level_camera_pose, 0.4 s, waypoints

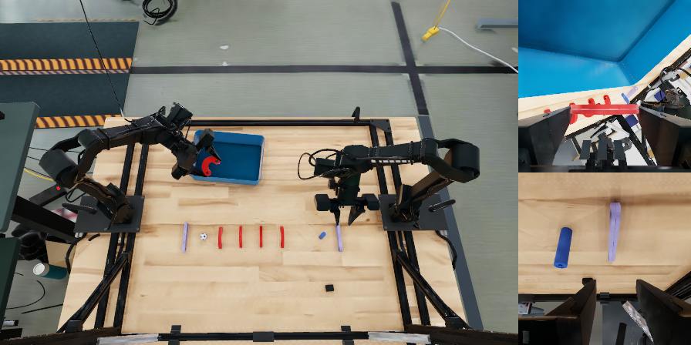R 269 948 247, 0 77 -64, 100 1 1, 32. L -150 924 426, 73 62 -31, 67 -53 53, 71. Camera 1036, 1 92 40, 100 -1 0
R567737312500577436600501501032 L462731356573562469567447553071

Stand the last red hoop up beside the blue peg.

L479731345564571470576435509031
